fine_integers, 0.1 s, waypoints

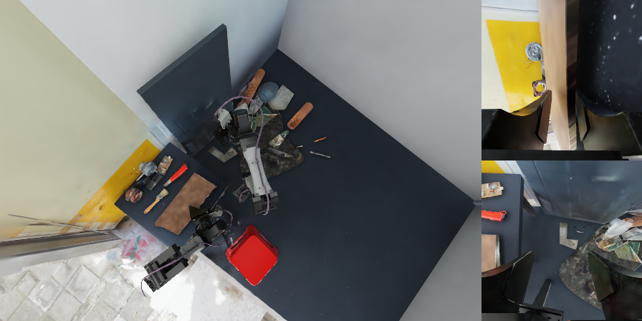R 256 -369 591, 79 16 -59, 19 -98 -2, 84. L 125 3 384, 90 -31 -31, -34 -4 -94, 36. Camera -83 -146 1524, 19 -19 -96, -70 -71 0
25552,-36894,59097,-27069,-2416,-13640,8382,12523,312,38440,-13778,16525,-13325,3584

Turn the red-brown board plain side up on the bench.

25568,-36913,59105,-27068,-2434,-13614,8444,9869,1428,38665,-13730,16413,-13287,3642
